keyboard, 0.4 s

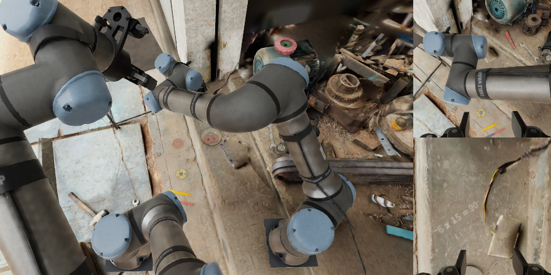R -37 942 781, 41 89 18, 86 -45 26, 54. L -158 471 446, 28 87 41, 83 -1 -55, 51. Camera 1051, 0 86 51, 100 0 0

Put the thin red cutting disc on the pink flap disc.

R> a65 f80 s36 k3 e3 j9 z12 L> x1
